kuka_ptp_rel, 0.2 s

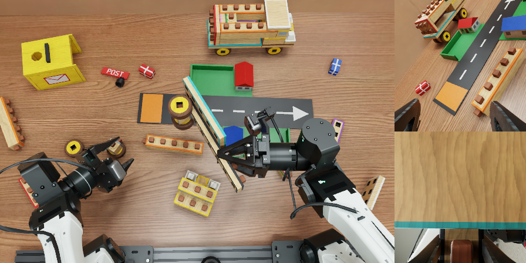R joints 19 61 28 20 -68 81, 200 -18 251, 6 99 -8, -6 -8 -100, 31. L joints 31 55 21 -17 68 82, 243 209 162, 67 -69 -28, -71 -47 -53, 61. Camera 18 44 908, 34 -2 -94, -3 -100 1

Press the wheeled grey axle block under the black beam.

R: GRIP(17.2)
L: PTP_REL {A1 2.22, A2 3.59, A3 1.85, A4 -4.22, A5 -3.59, A6 -0.68}
L: GRIP(61.5)
